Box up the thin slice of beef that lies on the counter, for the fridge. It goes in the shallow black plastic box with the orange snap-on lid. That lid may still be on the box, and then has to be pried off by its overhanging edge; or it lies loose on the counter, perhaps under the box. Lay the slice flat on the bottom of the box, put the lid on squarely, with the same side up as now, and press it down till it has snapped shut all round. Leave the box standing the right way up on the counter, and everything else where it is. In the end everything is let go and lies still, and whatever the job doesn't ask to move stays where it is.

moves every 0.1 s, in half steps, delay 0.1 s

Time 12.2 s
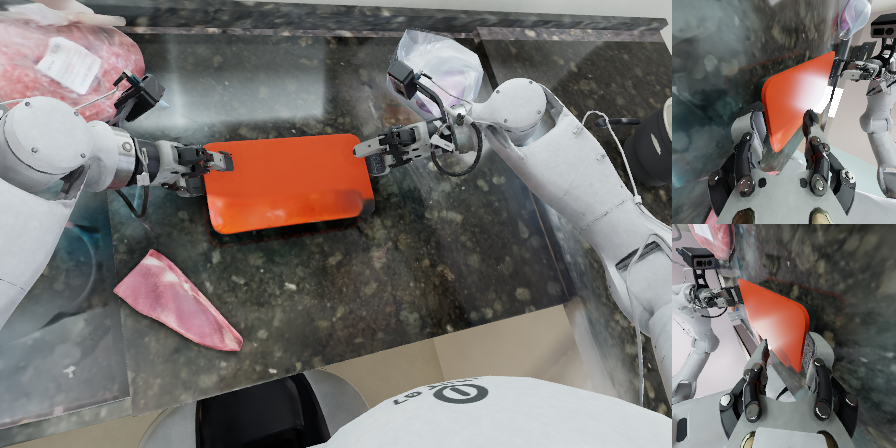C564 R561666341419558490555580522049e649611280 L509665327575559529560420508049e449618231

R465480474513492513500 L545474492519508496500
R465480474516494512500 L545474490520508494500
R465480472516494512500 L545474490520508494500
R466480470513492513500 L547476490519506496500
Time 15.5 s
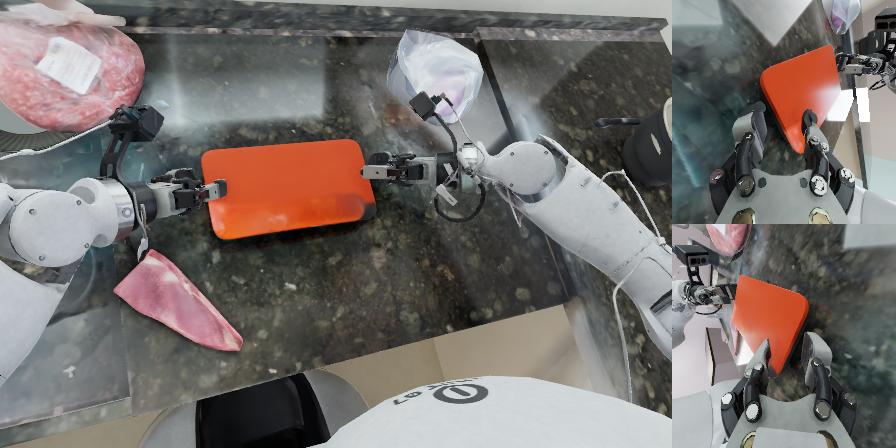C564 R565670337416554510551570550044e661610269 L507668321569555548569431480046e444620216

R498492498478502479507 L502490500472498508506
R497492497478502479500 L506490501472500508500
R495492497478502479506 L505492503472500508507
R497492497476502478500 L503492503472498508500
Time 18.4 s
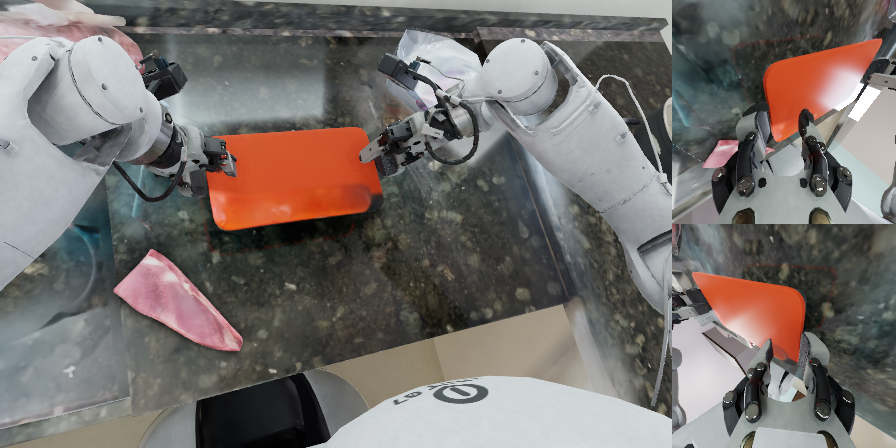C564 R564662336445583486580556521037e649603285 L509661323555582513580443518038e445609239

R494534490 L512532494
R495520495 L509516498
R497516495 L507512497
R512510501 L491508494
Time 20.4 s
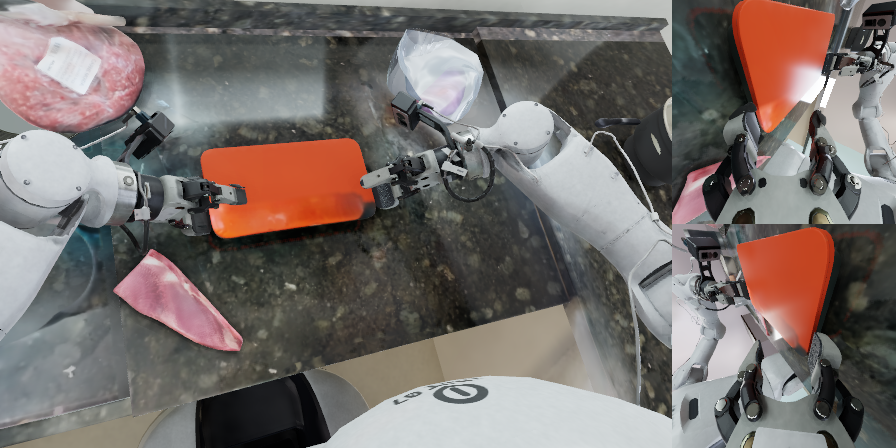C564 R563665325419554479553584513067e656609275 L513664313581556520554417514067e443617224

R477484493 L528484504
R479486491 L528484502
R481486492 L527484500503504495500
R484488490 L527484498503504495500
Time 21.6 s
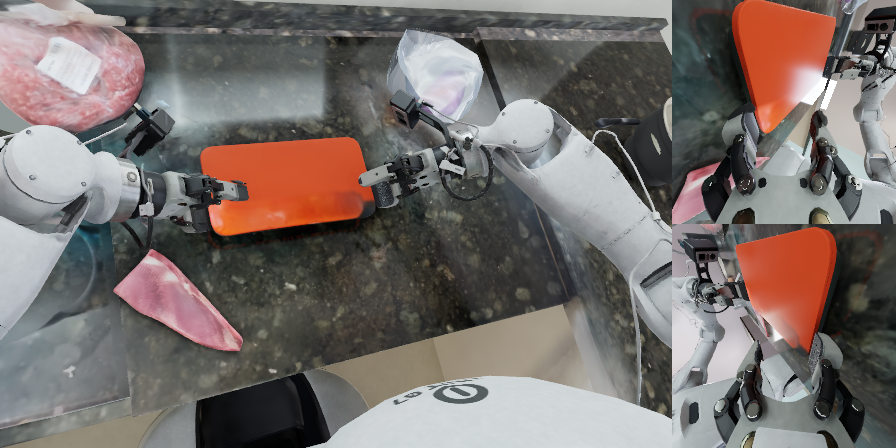C564 R563665326420556480554583513069e656609275 L513664314579557520555418515070e444617224

R482488490 L526486496503504495500
R482488490 L526486496503504495500
R478486489497498503500 L529482498499504494500
R474482488495496503500 L533480499497506493500
R472480489493496505500 L535478500495506493500
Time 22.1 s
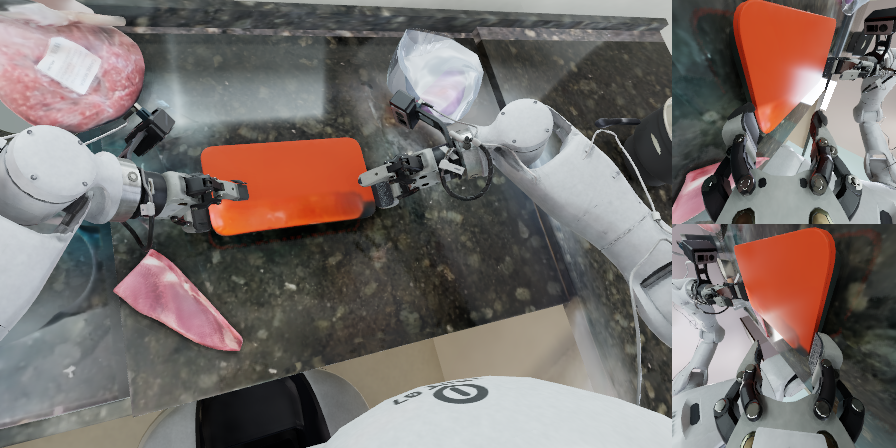C564 R563665326420557480555582512069e656609275 L514664314579557520555418516070e444617225

R468480489490496506500 L539478501494506490500
R470482489487494505500 L539478501492506490500
R470482487485494505507 L537480500490506490500
R470482489485494505500 L537480500489506487506
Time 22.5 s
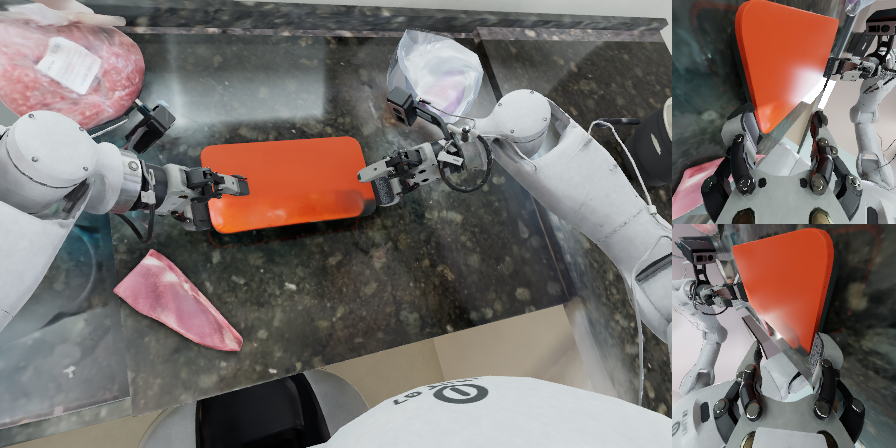C564 R563664327421557476557582507070e654609277 L514663315580558517555419522071e445616227

R470484489483494504500 L537482500487506487500
R470484489483494504500 L537482498487508487500
R470484489483496504500 L537482498486508489500
R470484489483496504500 L539482501486506489500
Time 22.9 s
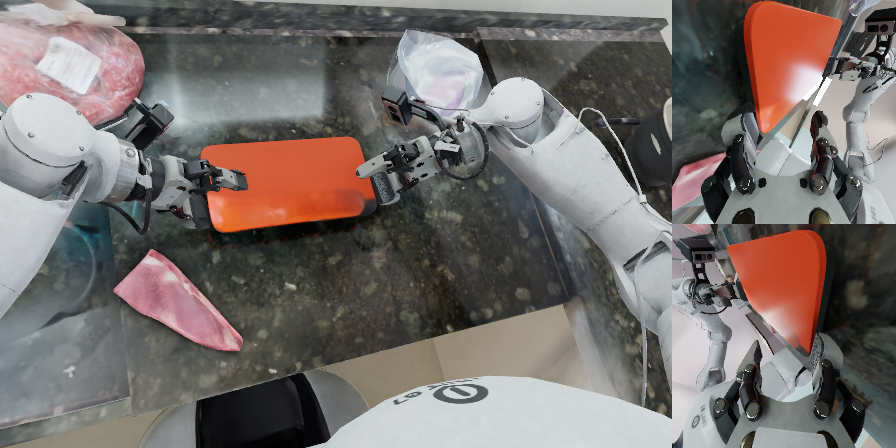C564 R562665327423556470559580499070e650609281 L513663316582557510552420530071e447616232

R468482489483494504500 L539482501487506487500
R468482489483494504500e471490526 L539482501487506487500
R468482489482494506500e471488526 L541482501487508487500e515488534
R468484489483494504500 L541482501487508487500e514486536
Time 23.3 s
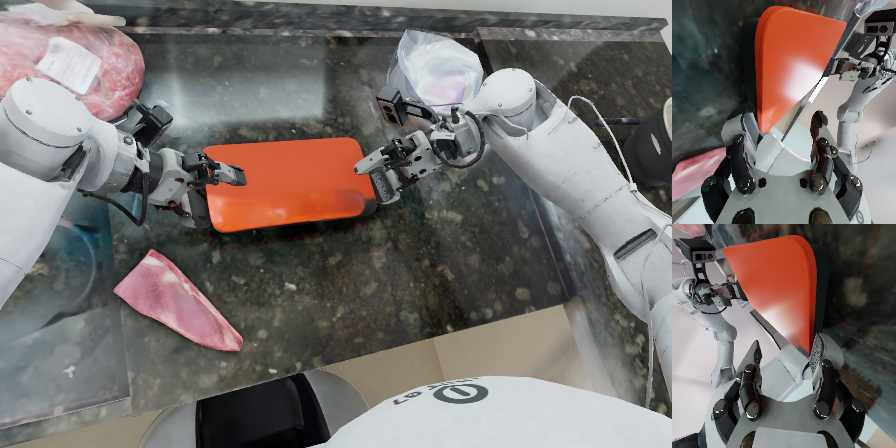C564 R562665327424555464561578490071e646608284 L513663317583555504549422539071e449615236

R465484490481494504500 L541482501488508489500
R465482490480494506500 L541480501486506489500
R465482490482496506500 L543480501487506487500
R465482490483496504500e467488521 L542480503489506487500
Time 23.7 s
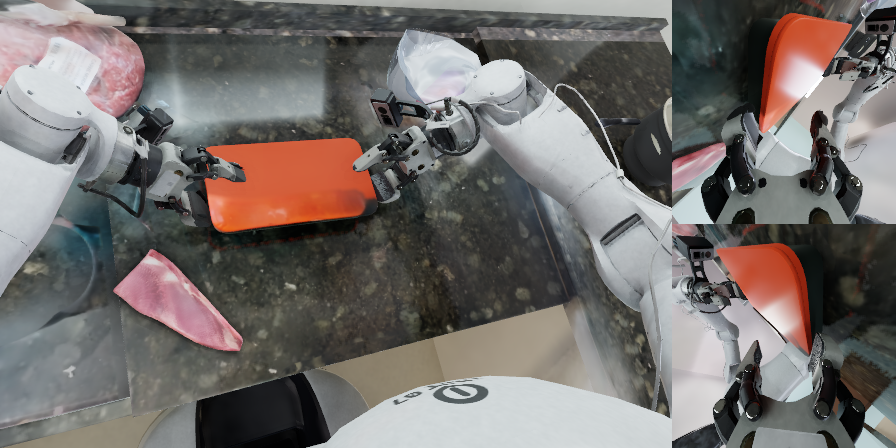C564 R562665328426552457564575481071e641607288 L513664317585553497548426547071e450612241

R465480490485496505500e466486523 L542478503489506487500e523484536
R465478492487494505500 L544476504491506486500e519482535
R463480492488494508500 L543478501492508488500
R463480490492496508500 L543478501496508491500
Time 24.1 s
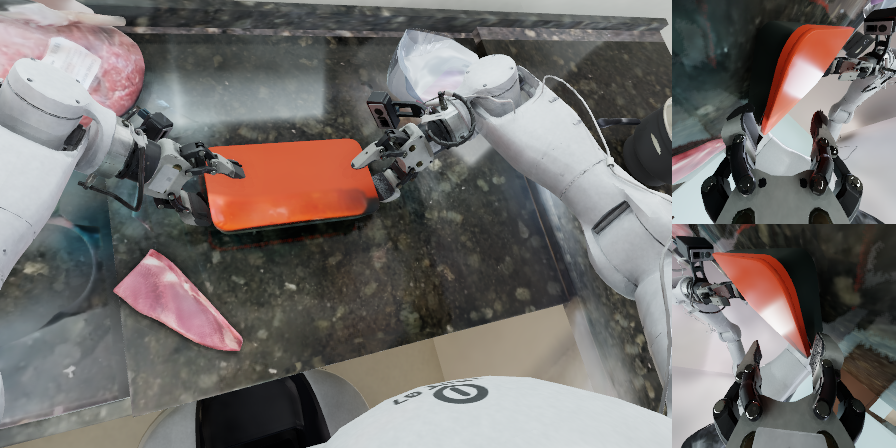C564 R562665328428550452566571475071e637605291 L513664318586550493546429554071e452609246

R465478490496496507500 L545476502502506490500
R466478488498496510500 L545476502504506491500
R466478488498496510500 L545474500504506491500
R466478488498496510500 L545474500502506490500
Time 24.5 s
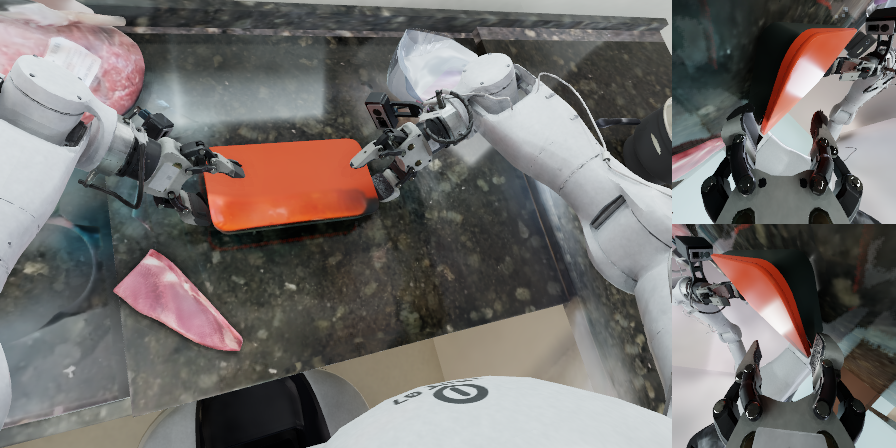C564 R562666328428550451566570474072e635604292 L513665318586550491546431555071e453609247

R466478488498496510500 L543474500503506488500
R466476488497496512500 L543474500505506489500
R466476488497496512500 L543476500504506491500
R466478488498496510500 L543474501504506491500
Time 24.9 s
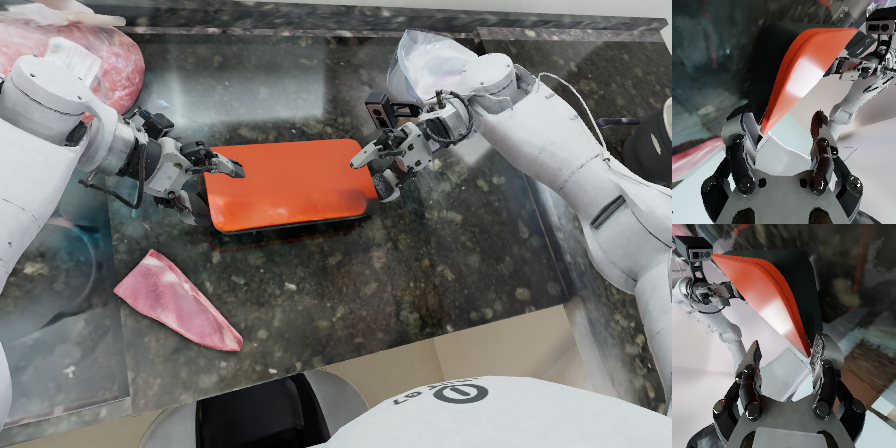C564 R562666328428550451566570474072e635604292 L513665318586550491546430555072e453609247

R464478488498496510500 L543474500502506490500
R464476488498496510500 L543474500502506490500
R477484491498496510500 L531482497502506490500
R489490493498496510500 L518488494505506489500
R500498498498498508500 L508494494504506491500
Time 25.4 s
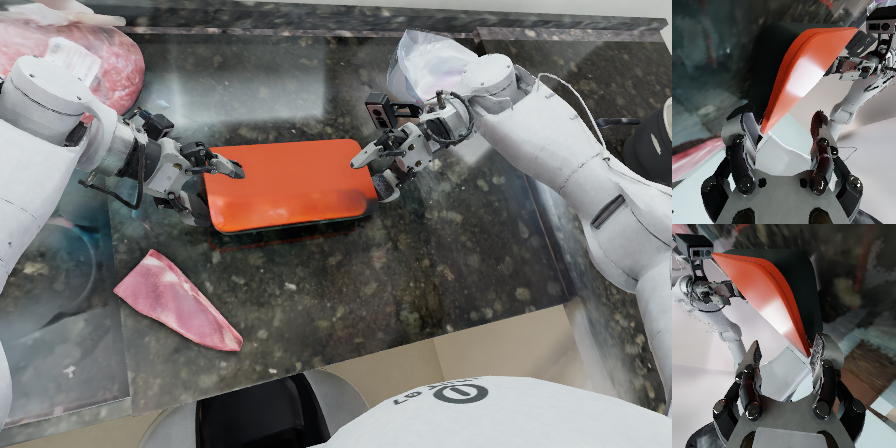C564 R562665328428548451565571474072e635603293 L513664317587549491546430555071e453609247

R510504500499498506500 L499502494502504492500
R518504502e481462522 L489502493
R525504506e483458521 L483500492e487486501
R527506508501498494500 L483500494e485482501
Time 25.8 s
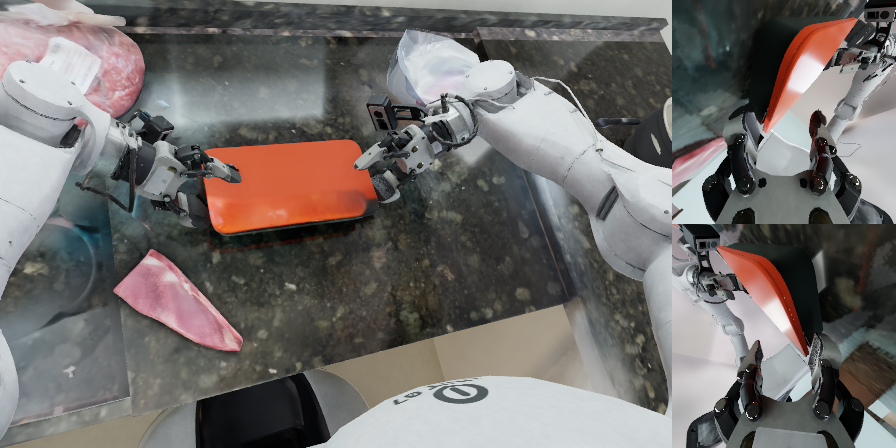C564 R563665328425543450561575473067e633598296 L512664316589545489543427553067e454609248

R517508506515496489490 L482508500509502516504
R507508506528494486493 L490506506519506525500
R505500507532492487491 L493500505524508528490
R505498507532492487494 L495500505524508528493
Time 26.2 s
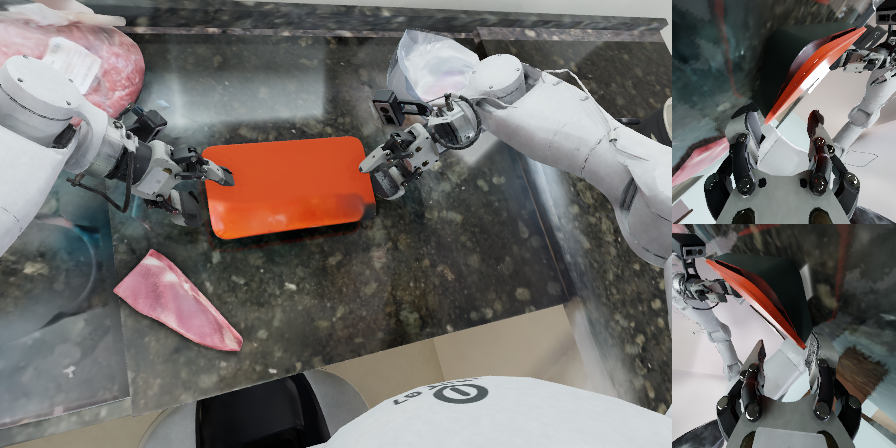C564 R566667330430555455567572484059e635590297 L509666317583555492552428546061e449605246

R503498507534494485490 L493500503522508528489
R503498505534494485493 L495500503522508528492
R505498503532494487490 L495500505522508528490e475472492
R505500505532494487493 L495500505524508528493e479474493
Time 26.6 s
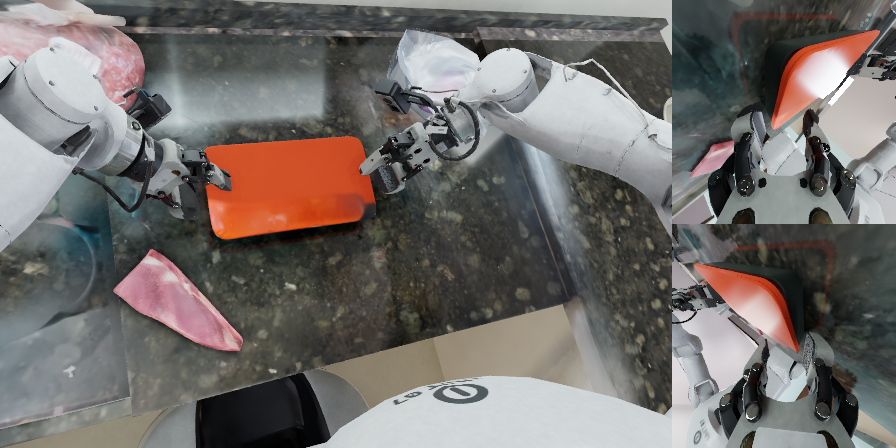C564 R567668332439572468575566504048e642581296 L508667318570572499568434531048e444602243

R505500505534494487489 L493502505524510530490
R503500505534494487493 L495502503522510530493
R502498500518496492500 L500498502513506517495
R498496498 L500496498505502503500
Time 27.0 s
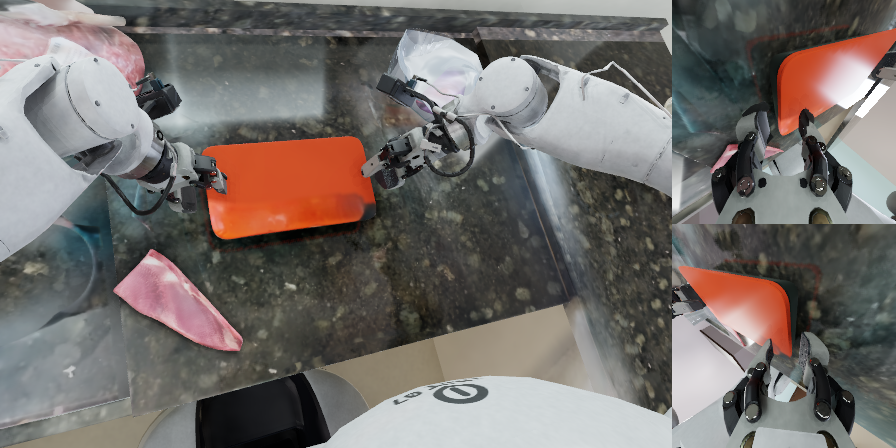C564 R567668334447583483580556521037e647576294 L507667319555583507582445518038e440598242

R502500500
hold
hold
hold
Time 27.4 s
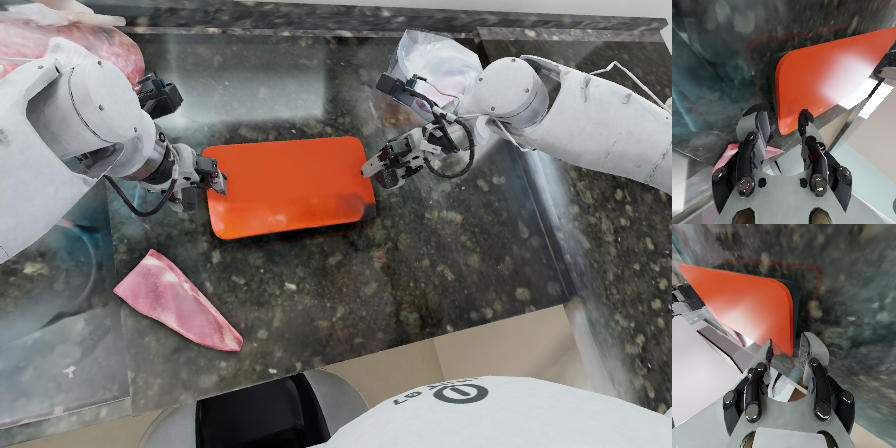C564 R567668334447583483580556522037e647575294 L507667319554584509582446517037e440597242

R495496495503502497500 L511494498499494504500
R488490491506506493500 L519486496501488506500
R484488490505504495500 L523486497501494504500
R485492493 L516492500
R486494497 L514494503
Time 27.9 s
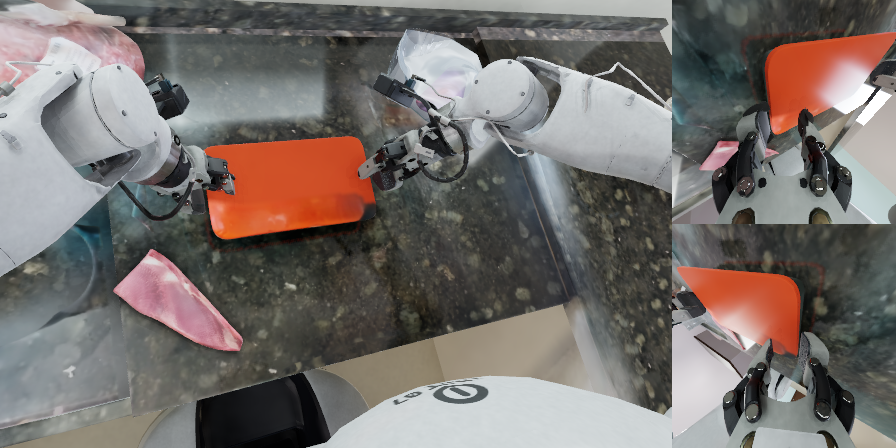C564 R566667332450586487583552521037e648573293 L510666318551585511583448521037e440597241

R486490497 L513490505
R488478497 L511480505
R488468497 L510470502
R488452499 L510452500
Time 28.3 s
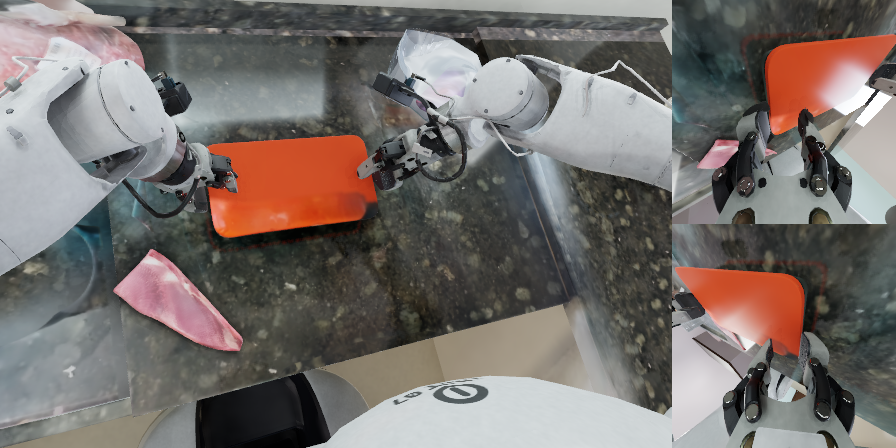C564 R565666332451586488584550520037e648572293 L510664319549586511583449522037e440596242

R488440497 L510440502
R490456500 L510458502
R490480498 L510480502
R489494493 L511492498
